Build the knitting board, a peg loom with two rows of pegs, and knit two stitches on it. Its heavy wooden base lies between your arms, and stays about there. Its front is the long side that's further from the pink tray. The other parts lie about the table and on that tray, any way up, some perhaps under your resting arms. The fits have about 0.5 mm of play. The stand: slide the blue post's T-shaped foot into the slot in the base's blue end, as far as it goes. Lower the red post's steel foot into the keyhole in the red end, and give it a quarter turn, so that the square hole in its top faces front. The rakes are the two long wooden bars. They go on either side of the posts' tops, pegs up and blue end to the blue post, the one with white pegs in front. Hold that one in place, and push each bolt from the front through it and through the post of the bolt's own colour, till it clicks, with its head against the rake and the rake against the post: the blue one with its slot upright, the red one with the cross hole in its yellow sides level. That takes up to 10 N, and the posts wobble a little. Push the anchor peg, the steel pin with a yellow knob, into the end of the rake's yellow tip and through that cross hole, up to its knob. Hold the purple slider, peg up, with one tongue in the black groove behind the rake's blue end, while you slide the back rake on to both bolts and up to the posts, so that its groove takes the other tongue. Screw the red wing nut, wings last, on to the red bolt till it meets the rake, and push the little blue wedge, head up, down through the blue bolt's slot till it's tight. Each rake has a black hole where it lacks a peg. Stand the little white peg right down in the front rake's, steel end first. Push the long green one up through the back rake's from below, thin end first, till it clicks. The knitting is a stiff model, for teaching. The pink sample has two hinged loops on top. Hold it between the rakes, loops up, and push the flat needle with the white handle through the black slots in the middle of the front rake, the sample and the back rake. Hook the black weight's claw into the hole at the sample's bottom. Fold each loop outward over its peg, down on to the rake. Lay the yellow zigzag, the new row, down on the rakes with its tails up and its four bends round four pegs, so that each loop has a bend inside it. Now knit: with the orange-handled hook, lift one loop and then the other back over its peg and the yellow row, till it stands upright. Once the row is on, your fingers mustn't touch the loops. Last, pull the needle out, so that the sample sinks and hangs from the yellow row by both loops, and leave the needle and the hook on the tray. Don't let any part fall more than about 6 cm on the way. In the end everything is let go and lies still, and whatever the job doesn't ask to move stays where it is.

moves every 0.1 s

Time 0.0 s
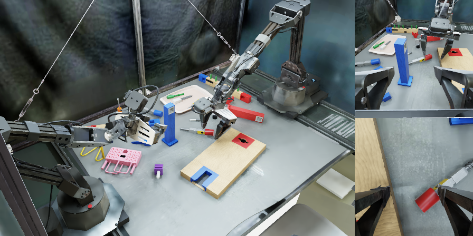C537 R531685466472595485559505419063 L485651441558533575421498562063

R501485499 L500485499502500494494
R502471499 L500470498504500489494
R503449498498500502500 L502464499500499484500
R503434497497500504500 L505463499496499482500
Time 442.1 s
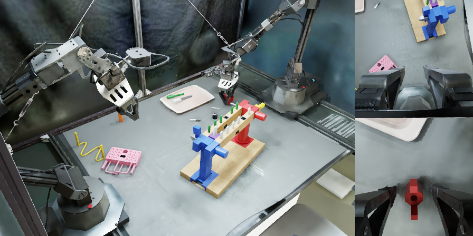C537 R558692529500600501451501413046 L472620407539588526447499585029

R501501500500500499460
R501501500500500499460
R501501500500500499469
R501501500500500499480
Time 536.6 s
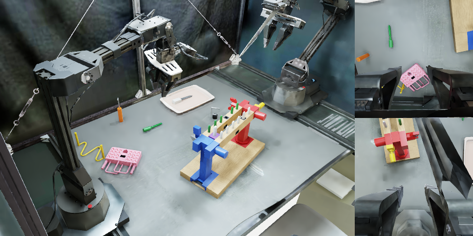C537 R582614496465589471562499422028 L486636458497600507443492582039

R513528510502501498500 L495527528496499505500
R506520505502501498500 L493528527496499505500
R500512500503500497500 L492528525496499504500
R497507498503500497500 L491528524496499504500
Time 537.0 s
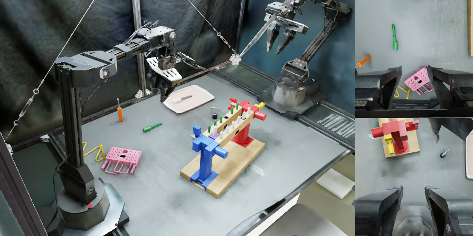C537 R585618498465589471562499421028 L484647467490600501443494582039

R496507497502500497500 L489528523496499504500
R496507497502500497500 L489529522496499504500
R496507498503500497500 L488530520496499503500
R496506498503500498500 L487530518496499503500
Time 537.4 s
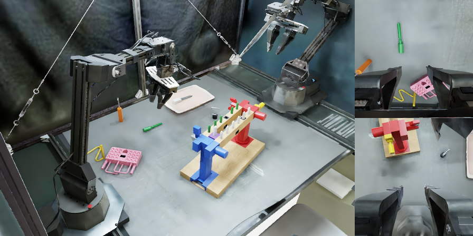C537 R585618498465589471561499421028 L480660474485599494442496581039

R495506498503500498500 L487529516497500503500
R496506497502500498500 L486529515497500503500
R496506497502500497500 L487528513497500502500
R496506497502500497500 L488524509
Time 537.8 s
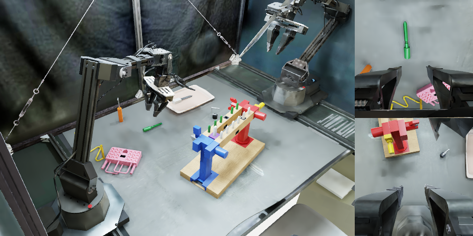C537 R585618498465589471561499421028 L475672479481598489442498582039

R496506498502500497500 L490518507499499500500
R496506498503500497500 L492514504498499501500
R495506498503500498500 L493512501
R495506498503500498500 L494508500
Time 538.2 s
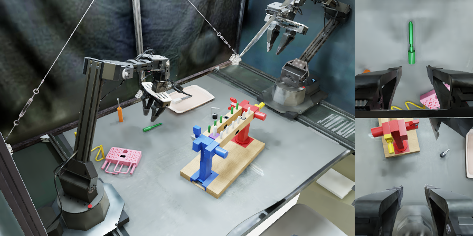C537 R585618498465589472561499421028 L473679481480597487441499581039

R496506497502500497500 L496505499
R496505497502500497500 L495505498
R495506497502500497500 L495505498
R495506498503500498500 L495505498499500500500
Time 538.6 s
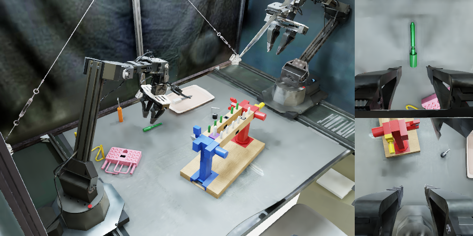C537 R586618498465589471561499421028 L472682481481597487441499581039

R495505498503500498500 L495504498
R495506497503500498500 L495502497
R496506497502500497500 L496499497
R496505497502500497500 L498497498
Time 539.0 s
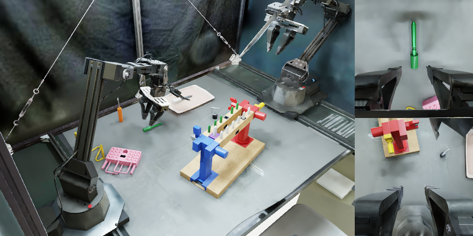C537 R585618498465589471561499421028 L471684481481597486441500581039

R496506497502500497500 L498496498
R495506498502500498500 L498496498
R495506498503500498500 L498496497
R495506498503500498500 L498496498
R495506498503500497500 L498496498
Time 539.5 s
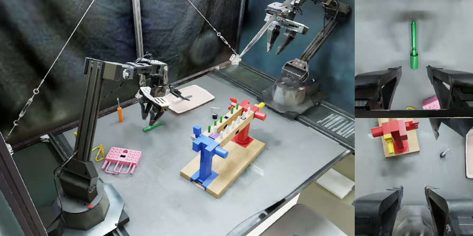C537 R585618498464589472561499421028 L471684481481597486441500581039

R495506497502500497500 L498496498
R495505497502500498500 L498496498
R495506498503500497500 L498496498
R495506498503500498500 L499495498
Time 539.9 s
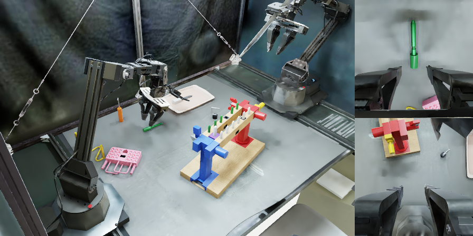C537 R586618498465589471561499421028 L471684481480597486441500581039

R495506498503500498500 L499495500
R495506498503500497500 L500494500
R495506497502500497500 L500495500
R495505497502500497500 L500495500
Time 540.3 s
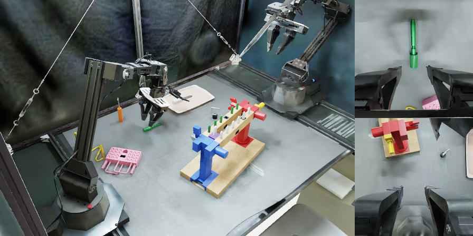C537 R585618498465589471561499421028 L471684481480597485441500581039

R495506497502500497500 L500495500
R495506498503500498500 L500495501
R495506498503500498500 L500495501
R495506497503499498500 L500495501
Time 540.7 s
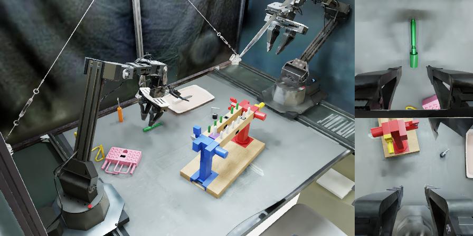C537 R585618498464589472561499421028 L471684481480597485441500581039

R495506497502500497500 L500495500
R496506497502500497500 L500495500
R496505497502500497500 L501496500
R495506498503500498500 L500496501
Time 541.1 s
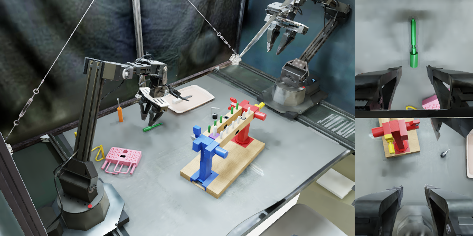C537 R586618498465589471561499421028 L471684481480597485441500581039

R495506497503500498500 L500496501
R495506497503500498500 L500503499
R495506497502500497500 L499509497500499500500
R495506497502499497500 L500508498
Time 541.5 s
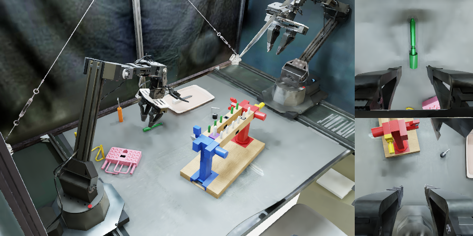C537 R586618498465589471561499421028 L470685480480597486442500581039

R495506497502500497500 L500509497500498500500
R495506498503500498500 L499512496
R495506498503500498500 L499513496
R495506497503500497500 L499511497499498501500
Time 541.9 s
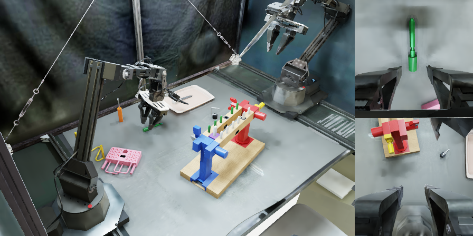C537 R585618498464589471562499421028 L470688480481597486441500580039

R495506497502500497500 L499510497
R496506497502500497500 L498511497
R495506497502500497500 L498512497
R495505498502500498500 L498512497
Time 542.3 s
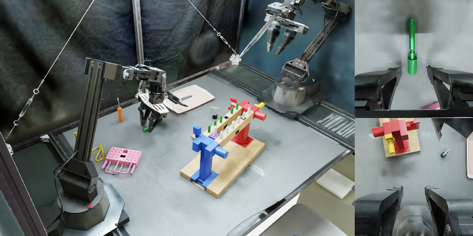C537 R586618498465589471562499421028 L470691479481597486440500580039

R495506498503500498500 L498509498
R495506498503500498500 L499507498
R495506497503500498500 L499505498
R496506497502500497500 L499504498
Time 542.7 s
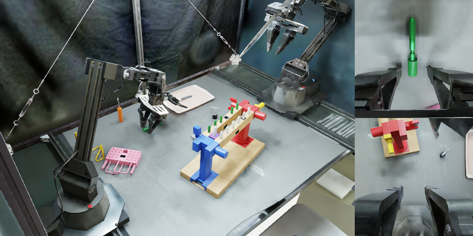C537 R585618498464589472561499421028 L469692479481597486440500580039

R495506497502500497500 L500504498
R495506498502500497500 L500504497
R495506498503500498500 L500503499
R495506498503500498500 L499503498
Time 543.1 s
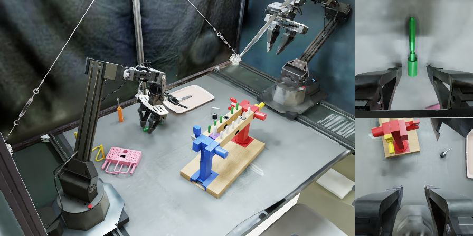C537 R585618498465589471561499421028 L469692479480597486440500580039

R495506497503500498500 L499503498
R495506497502500497500 L499503498
R495506497502500497500 L500503499
R495506497502500497500 L500503499
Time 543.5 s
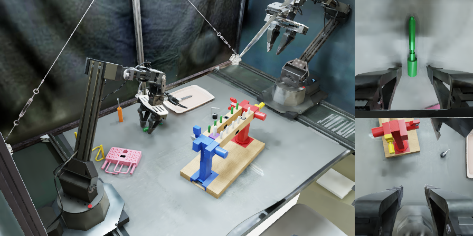C537 R586618498465589471561499421028 L469692479480597486440500580039

R495506497503500498500 L499503499
R495506497503500498500 L500502499
R495506497503500498500 L500502499
R495506497502500497500
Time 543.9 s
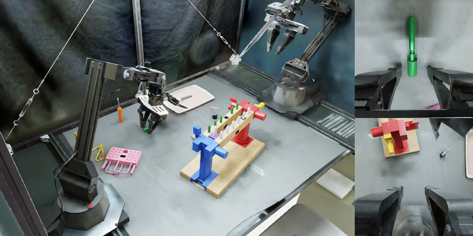C537 R585618498464589472561499421028 L469692479480597486440500580039

R495506497502500497500
R495506497502500497500 L500502499
R495506498503500498500
R495506498503500498500
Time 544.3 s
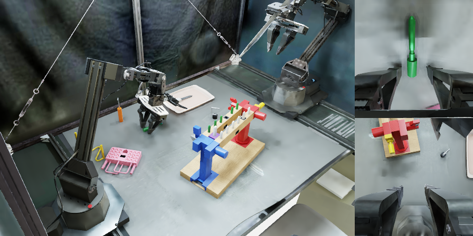C537 R585618498465589471561499421028 L469692479480597485439500580039

R495506498503499498500
R495506497502500497500 L500500500500500499461
R495506497502500497500 L500500500500500500461
R495505498502500498500 L500500500501500500476
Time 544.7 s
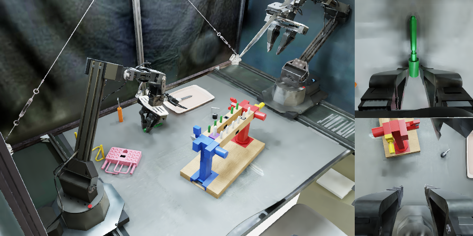C537 R586618498465589471561499421028 L469693479480597485439500579014

R494506498503500498500 L500500500501500500487
R495506498503500498500 L501500499500500499487
R495506498503500498500 L500499500500500500487
R495506497502500497500
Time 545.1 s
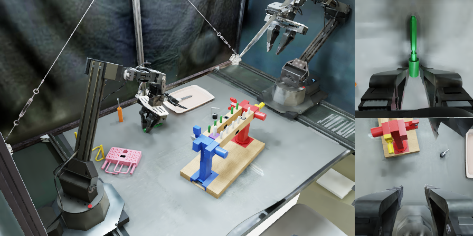C537 R585618498464589471561499421028 L469693479480597485439500579014

R496506497502500497500
R495506497502500497500
R495506498503500498500
R495506498503500498500
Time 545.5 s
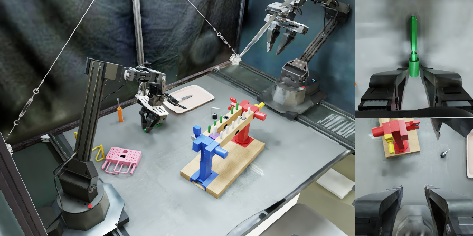C537 R585618498465589471561499421028 L469693479480597485439500579014

R495506498503500498500
R495506497502500497500
R496506497502500497500
R495506497502500497500
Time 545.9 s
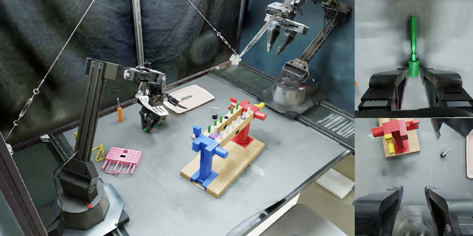C537 R586618498465589471561499421028 L469693479480597485439500579014

R495506497503500498500
R495506498503500498500
R495506498503500497500
R495506497502500497500
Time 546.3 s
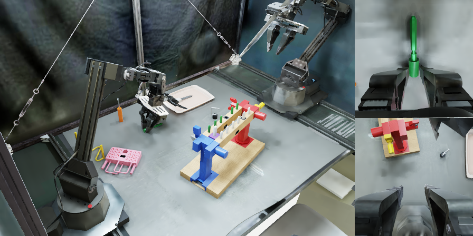C537 R585618498465589471561499421028 L469693479480597485439500579014

R495506497502500497500
R495506498503500497500
R495506498503500498500
R495506498503500498500
